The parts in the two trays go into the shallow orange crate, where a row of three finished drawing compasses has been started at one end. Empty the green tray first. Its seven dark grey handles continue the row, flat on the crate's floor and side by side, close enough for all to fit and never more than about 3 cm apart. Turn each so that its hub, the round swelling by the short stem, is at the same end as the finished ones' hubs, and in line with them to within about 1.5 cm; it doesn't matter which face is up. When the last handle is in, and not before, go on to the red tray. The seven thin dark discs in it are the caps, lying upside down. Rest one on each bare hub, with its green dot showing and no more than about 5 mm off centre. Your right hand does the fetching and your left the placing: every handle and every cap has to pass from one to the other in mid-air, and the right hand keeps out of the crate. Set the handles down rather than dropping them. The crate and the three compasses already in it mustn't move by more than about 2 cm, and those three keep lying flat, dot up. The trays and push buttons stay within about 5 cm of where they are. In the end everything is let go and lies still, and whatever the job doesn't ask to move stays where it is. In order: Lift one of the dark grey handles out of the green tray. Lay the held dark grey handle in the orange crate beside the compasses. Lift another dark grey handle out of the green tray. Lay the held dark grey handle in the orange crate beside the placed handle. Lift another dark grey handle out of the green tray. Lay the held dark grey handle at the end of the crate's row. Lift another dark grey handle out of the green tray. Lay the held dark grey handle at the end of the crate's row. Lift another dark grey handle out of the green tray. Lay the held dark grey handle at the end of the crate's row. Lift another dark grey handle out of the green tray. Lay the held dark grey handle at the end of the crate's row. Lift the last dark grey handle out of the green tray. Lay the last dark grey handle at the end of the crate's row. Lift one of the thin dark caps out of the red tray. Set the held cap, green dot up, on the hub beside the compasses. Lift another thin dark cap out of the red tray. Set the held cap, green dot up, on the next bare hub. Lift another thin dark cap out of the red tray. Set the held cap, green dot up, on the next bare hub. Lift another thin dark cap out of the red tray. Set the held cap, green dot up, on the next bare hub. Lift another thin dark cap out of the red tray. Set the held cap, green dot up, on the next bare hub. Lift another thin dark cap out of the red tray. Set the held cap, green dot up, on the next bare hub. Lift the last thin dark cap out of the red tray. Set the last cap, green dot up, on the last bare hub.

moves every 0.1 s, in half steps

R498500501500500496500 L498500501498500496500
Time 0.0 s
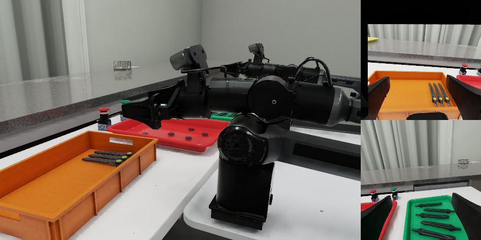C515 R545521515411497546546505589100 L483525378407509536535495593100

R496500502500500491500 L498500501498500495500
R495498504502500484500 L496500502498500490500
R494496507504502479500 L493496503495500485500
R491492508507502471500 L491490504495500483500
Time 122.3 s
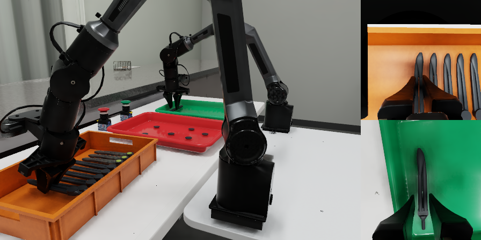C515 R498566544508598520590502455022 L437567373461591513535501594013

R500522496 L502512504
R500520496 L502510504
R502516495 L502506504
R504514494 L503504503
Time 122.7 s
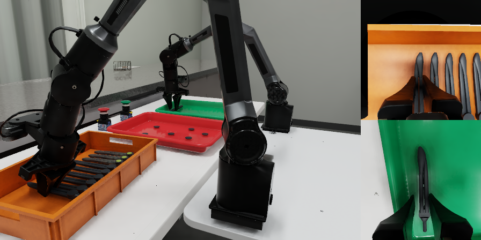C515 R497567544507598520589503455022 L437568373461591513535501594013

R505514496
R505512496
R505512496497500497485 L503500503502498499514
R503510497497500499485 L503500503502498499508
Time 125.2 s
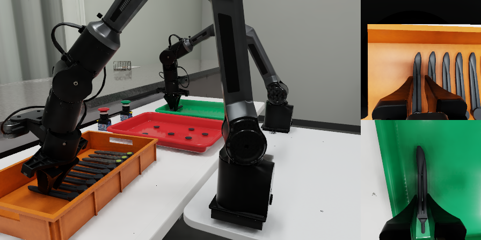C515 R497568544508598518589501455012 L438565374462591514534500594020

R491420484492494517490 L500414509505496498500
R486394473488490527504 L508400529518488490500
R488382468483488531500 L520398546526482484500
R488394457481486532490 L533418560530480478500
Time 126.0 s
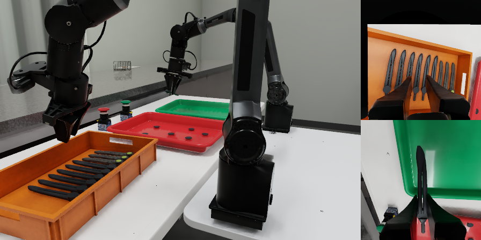C515 R495547530482598496591515461012 L446543386475592529518475595028

R487450455484492524490 L533484564522492475506
R484448448483492525504 L537486569523492472500
R483448442480490529500 L542488576525490467500
R482454453483492527490 L537490569522492471500
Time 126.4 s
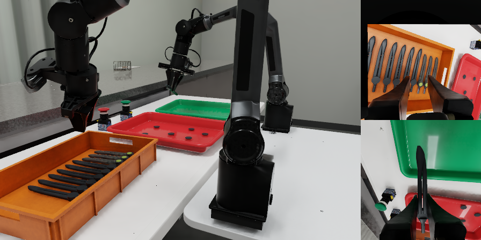C515 R495542520474595483591518463012 L451540396485591538510463592032

R479452448482492530490 L540490572522492466500
R476452441480492533504 L543490579523490464500
R478456449482494530500 L539492570520492467500
R476452445481494532490 L544490575524492465500
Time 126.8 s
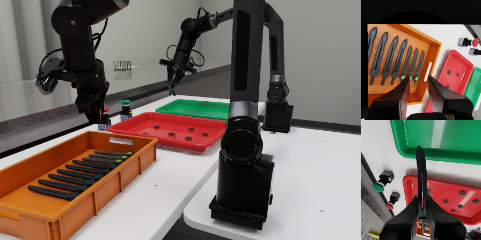C515 R494539511465589472590524464012 L456539405494589546500454589032

R475448437478494534490 L546488580525492463500
R476452445481494530504 L540488572522492466500
R475450439480494533500 L545486577523492464500
R474446431478492534490 L547482582526492460500
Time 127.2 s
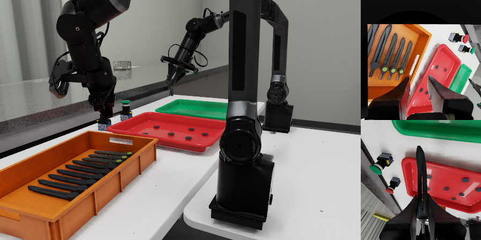C515 R494535503456581461588530464012 L461537415503584555489446583032

R476450441481494530490 L543484573523494464500
R474446435477494532504 L545480577524494461500
R475442428473494534500 L550476583527494457500
R478446440478494529490 L545478572523496464500
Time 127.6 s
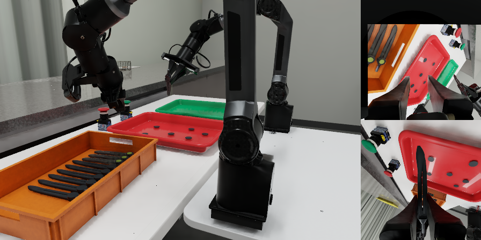C515 R493531493449571451586537464012 L465535425512576563477440577032

R479442437477494532490 L546474576526494460500
R481436427473494534504 L551470580526494456500
R482442440476496530500 L548472570524496459500
R483438436474494531490 L552470573525496456500
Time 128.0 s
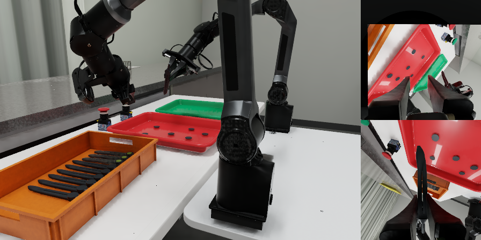C515 R493526483443559443582543462012 L470533434519568571465437569032

R484434428471492533490 L554464579528496455500
R484440439473494529504 L549468568525496458500
R484436435472494530500 L553464571526496456500
R487432429469494533490 L554460574527496453500
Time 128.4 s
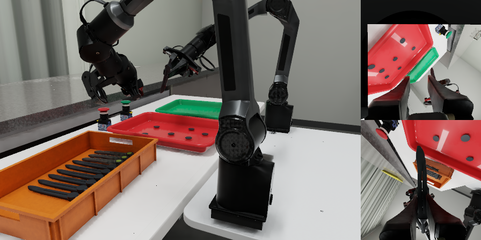C515 R492522474439546435579548461012 L474530444524557578453436561032

R487438440473494529490 L548462564525498456500
R487438447474494526504 L546460561525498458500
R488440453476494524500 L544460555524500459500
R489442455476496524490 L544458555524500461500
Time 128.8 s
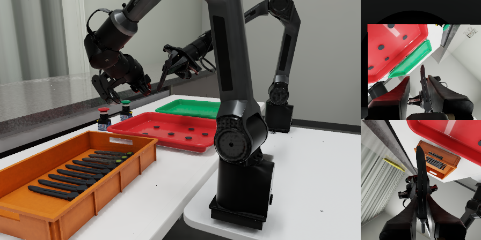C515 R492518466438534430575551458012 L478527453528547584443438554032

R489444461478496520490 L540460546521500464500
R491450474481496517504 L537460539520502467500
R491454484486498513500 L534464533519502470500
R493458488488498512490 L533466529518504470500
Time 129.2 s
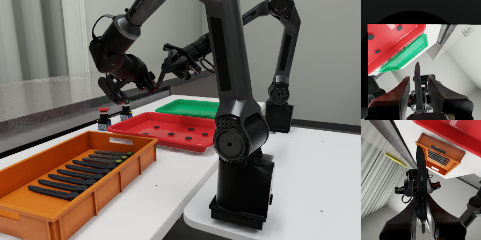C515 R491517464437530429573552457012 L480525458529540587436441549032

R494460487487496510490 L532466528518504472500
R494458487487496510504 L531464526517504475500
R494458487487496510500 L530462524517504475500
R495462489489496509490 L532462523517504475500
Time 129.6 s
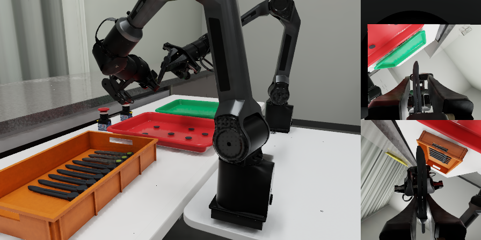C515 R491515463436527428573552455012 L481524461530536588433442546032

R498470490492496508490 L528466518516504476500
R498480495496498506504 L525468513515506478500
R498490496 L524470509513506481500
R499496498499500503490 L523470507512506484500
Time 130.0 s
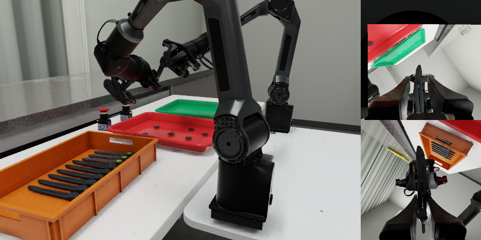C515 R491512462436523427572553455012 L482524462530535589431444545032

L523470507512508484500
R500500500500500500504 L523470507512508484500
L522472506511508486500
R500502500500500500490 L519476503509506492500
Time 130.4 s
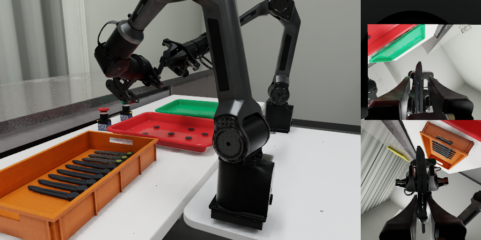C515 R490512462436523427571553454012 L483522463533530590428446544032

L512484501507504495500
R500502500500500500504 L507490501
L504496500
R500502500499500498490
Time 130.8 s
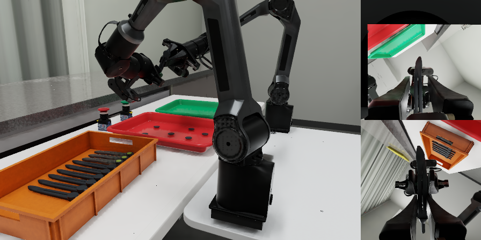C515 R490512462436523427571554455012 L485521463534528590428446544032

hold
hold
L503498503
L508496508
L508496508
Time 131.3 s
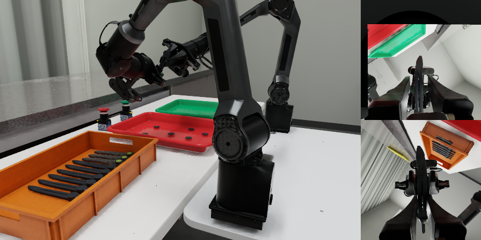C515 R490512462436523427571553454012 L486520464535527590428447545032

L507496510
L505496511501500502500
L501498508
L500498509
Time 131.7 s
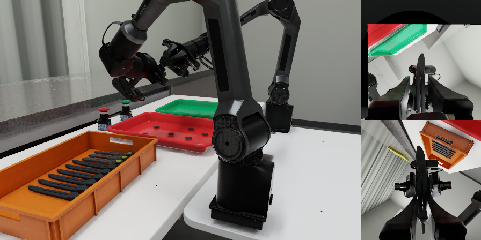C515 R490512462436523427571553454012 L487520465536527589428447545032

L498498510
L498498510
L498498510
L494498507
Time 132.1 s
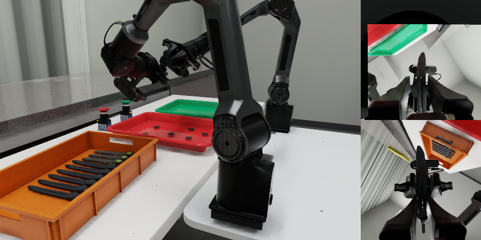C515 R490512462436523427571553454012 L488520466537527589428447545032

L493498505
L491498504
L491498504
L491498504499496503476
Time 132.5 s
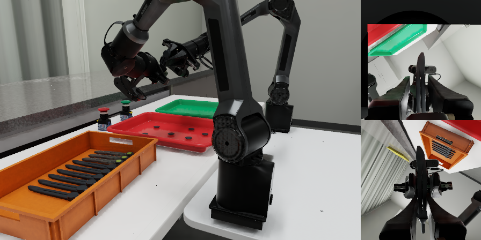C515 R490512462436523427571553454012 L488520466536527589428446545026

L495500502499498503476
L496500502501498502488
R500500500501500502504 L498500501501500502495
L500500500501500502495
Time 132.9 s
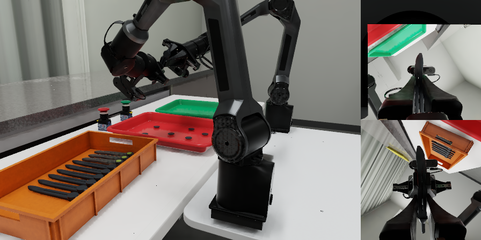C515 R491512462436523427572553454012 L488520466535527590428446545012

hold
R500500500500500500490
hold
R500500500500500500504
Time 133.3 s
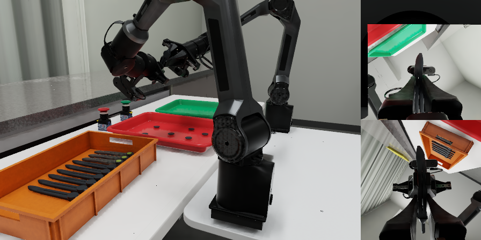C515 R491512462436523427571553455012 L488520466535527590428446544012

hold
R500500500500500500519
R500500500500500500519
R500500500500500500512
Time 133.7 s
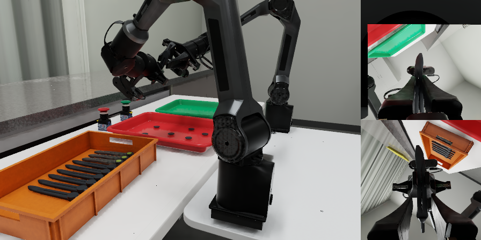C515 R491512462436523427571553455029 L487520466535527590428446544012

hold
hold
hold
hold
R508502508505496502500 L496504491497502503490
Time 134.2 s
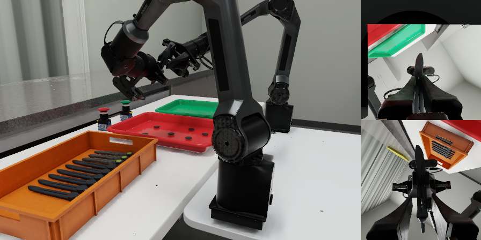C515 R491512462436523426571553455030 L487520466535527590428446544012

R516504512512494501500 L491506480492502508490
R527510521521488504500 L480514465489504516490
R535512524529486507500 L472516451485506522490
R541514524535480511500 L462522438482506530490
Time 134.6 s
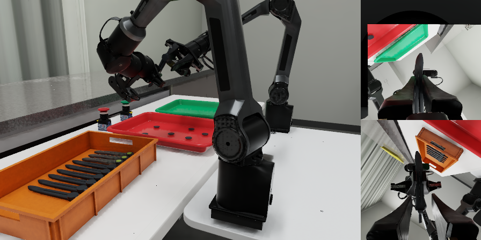C515 R495514464441530425574558465030 L485522461535535587434443549012

R542518521540476511500 L460526428480508533490
R540524515542474510500 L459530422479510536490
R536526513542474510500 L458534418479510536490
R523520512530482509500 L467526440483506527490
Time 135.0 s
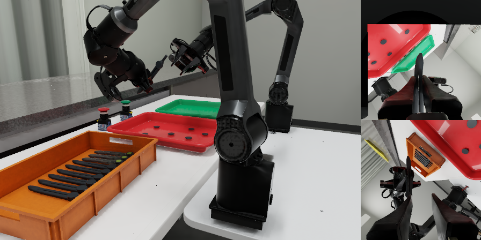C515 R502518466452542423574566490030 L479526450532549581447438558012

R517520510530482509500 L465528441483506525490
R515522509532482508500 L460530434482506528490
R510518509527486508500 L468524446484506524490
R511522506529484507500 L461528441483504527490
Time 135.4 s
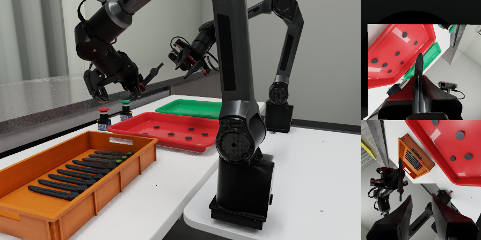C515 R505521466459551425573568507030 L475529441529559575458437565012

R513524505532480508500 L455530432481504530490
R509520505527484508500 L462526444483504525490
R507522506530484509500 L457528438482504528490
R508526508534482509500 L454530431481504530490
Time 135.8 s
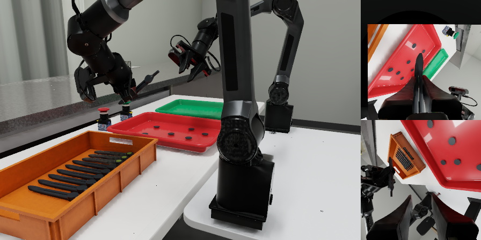C515 R508524466466561428569568525030 L471532432524568569469438572012

R504522509530486509500 L459526442483504525490
R500522511531484511500 L454528435480504529490
R499524512533482512500 L451530428479504531490
R495520513529486511500 L456528439482504528490
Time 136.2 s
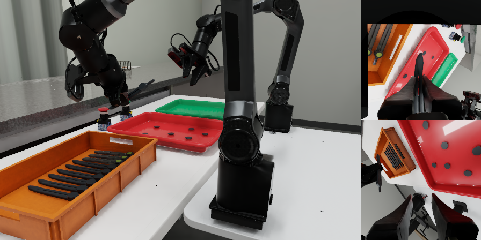C515 R510527465473569433563565543030 L467534423518576563480440578013

R496524515531486511500 L451530432480504529490
R495526518536484513500 L443532425477502532490
R492524517532488512500 L448528436481502530490
R489524520532486514500 L443528429480502533490
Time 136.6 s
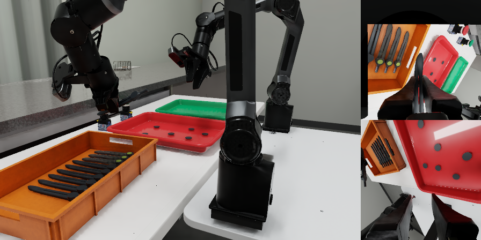C515 R513530465480577440556559558030 L463536413511582556491445583013

R485524522535484515500 L439530422476502535490
R482520523531488515500 L446528432478502529490
R481522526533486516500 L444530426477502532490
R482524528536484517500 L440530417476504535490
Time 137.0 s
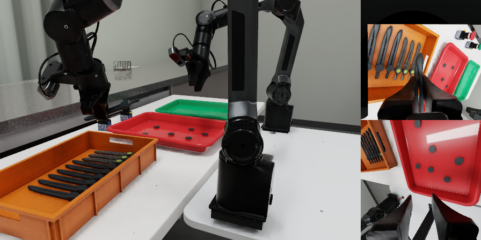C515 R515532466485584448547552571030 L458538405503587549501451587013

R479522527531486517500 L444528428479502531490
R477522528533484516500 L444530422474504531490
R476522530537482519500 L439532415473504534490
R473520529534486518500 L446528426476504530490
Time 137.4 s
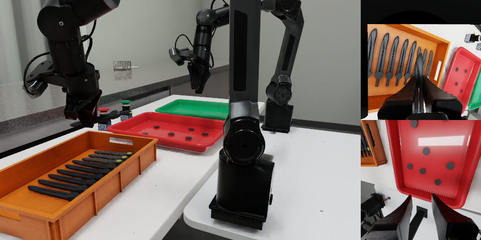C515 R516535467488590459536543583030 L453541395494590542510459590013

R472522532534484518500 L441526421473504534490
R471520533537482519500 L435526413472504536490
R470518531532484519500 L442524423475504533490
R468518532535482520500 L440526417473504534490
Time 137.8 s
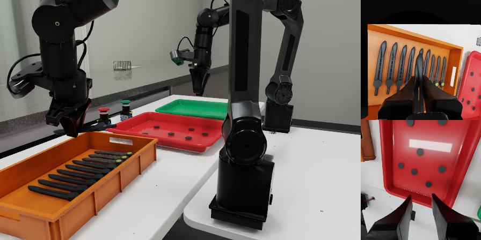C515 R517537469490595470526532591030 L447543387485592535518467593013

R466518532537478521500 L435528411470506535490
R464516531533482520500 L442524423472504532490
R464514531531482521500 L443530425471506533490
R462512532531482521500 L446536426472506530490
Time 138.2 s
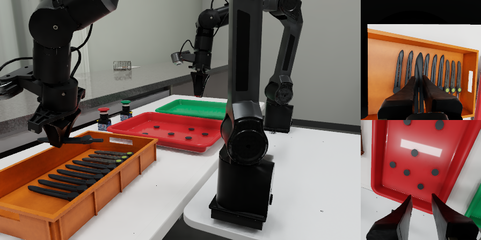C515 R518539471490598481515520597030 L443546379475593529525478594013

R463512529530482519500 L446536427471506528490
R464510527526486519500 L452532436474504525490
R463508525521488519500 L456532445477504521490
R463506525520488520500 L460532450478504519490
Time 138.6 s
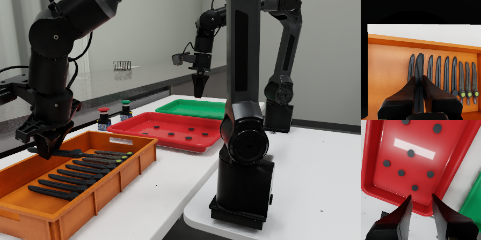C515 R517540472490599489508512599030 L440549374470592524530485594013

R463506525519490518500 L462532453478504519490
R464506522519490518500 L465528456479502518490
R464506522517490519500 L466526458479502518490
R464506522517490519500 L466524458479502518490
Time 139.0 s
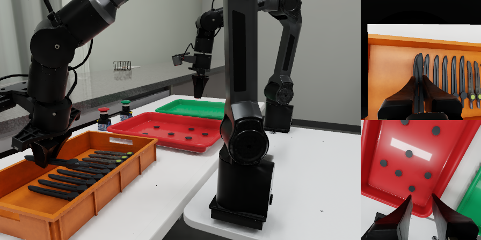C515 R517541473489599492504508600030 L439553372468592521532489594013

R466506522516490517500 L464524459479504516490
R468506521516492517500 L464522459480504515490
R467506519514492516500 L468516462482502514490
R467506519514494516500 L469510464483502516490
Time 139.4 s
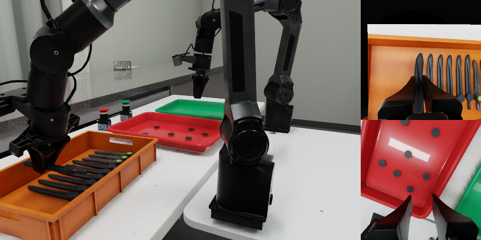C515 R517541474489599495501506600030 L438555371468592520533492594013

R467506519511496515500 L470508467485500515490
R467506519511496515500 L472508466485500515490
R472504515508496514500 L472506466486500513490
R478502510505498511500 L470506467486500513490
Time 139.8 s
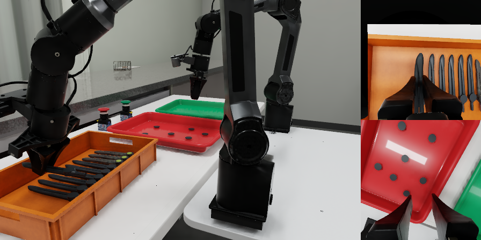C515 R514542476485599498499502600030 L438556370467592518534494594013

R485500505503500507500 L473504473488500512490
R490498502 L476500480490498511490
R496498500 L482496488493498510490
L490498493498498505490
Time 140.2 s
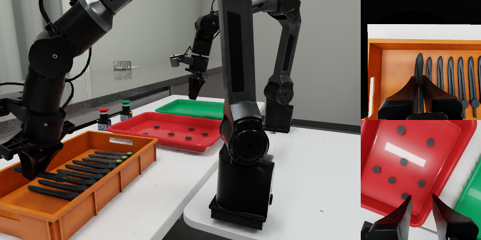C515 R513542476483598499499500600030 L435556367463592514535500594013

L495498498
hold
hold
hold
L500510500
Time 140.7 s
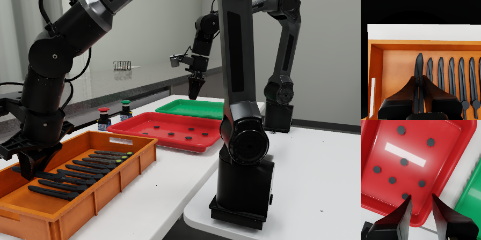C515 R513542476483598499499500600030 L434556367462592514534500594013

L500520500
L503532501
L503536503
L503536501
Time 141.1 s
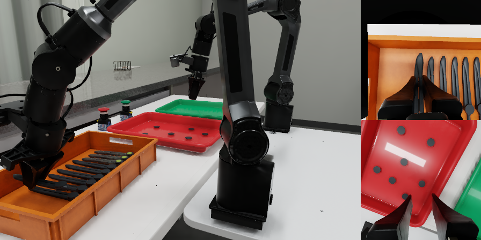C515 R513542476483598499499500600030 L435561367462591514533500594013

L501530502
L501520502
L501516502
L502516499
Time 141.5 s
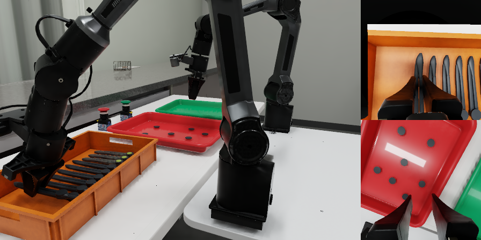C515 R513542476482598499499501600030 L434565367462591514533500594013

L503516501
L503516501
L503516501
L503512501
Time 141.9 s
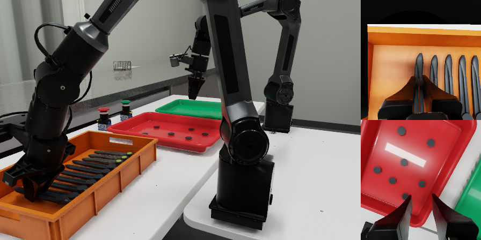C515 R513542476482598499499501600030 L434567367461591514533500594013

L504510500
L503506501
L503504503
L503502503
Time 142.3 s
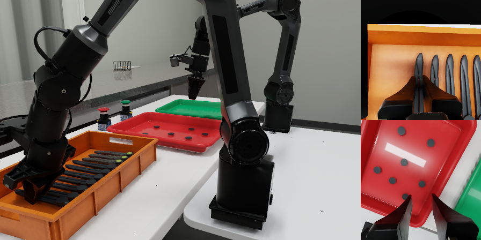C515 R513542476482598499499501600030 L434568367461591514533500594013

L505500502
L505500502499502498514
L504500500499502498508
L503500501500502500505
hold
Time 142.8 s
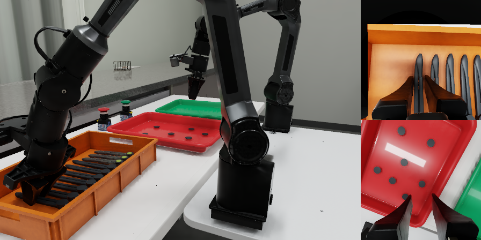C515 R513542476482598499499501600030 L434568367461591514534500594020

hold
hold
hold
hold
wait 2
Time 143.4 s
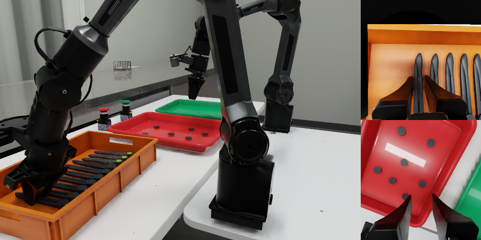C515 R513542476482598499499501600030 L435569367462591514534500594020

hold
R503506497500496500500 L500482500
R506510493 L500466500
R510516487500492500500 L502440504502498499500
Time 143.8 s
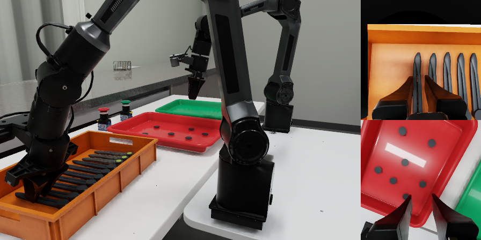C515 R513542475482598499498501600030 L436566367462591514534499594020

R513522485499492498500 L498420505503498501500
R512518488499492498500 L495430504
R512518488499492498500 L503434516507494501512
R513518485499492498500 L511434530513492499512
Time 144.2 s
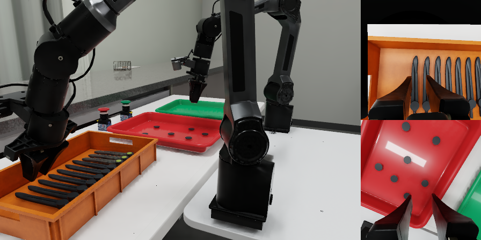C515 R514544473483598499495500600030 L436555368462591516532496595028

R515520485499492498500 L516426541516490497506
R517522484499490498500 L524432555520492496500
R517524484499490498500 L532440562522494495500
R516524482499490498500 L536448567524494494500
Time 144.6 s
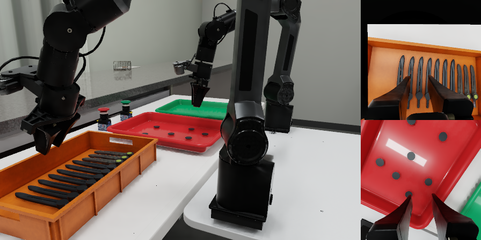C515 R516547471483599498491500600030 L441544376463590523527486595032

R518524481497490499500 L541454574525494493500
R520524480497488499500 L546462576527494492500
R522526480497488499500 L552470578529496492500
R520526480499488498500 L552472578530496493500
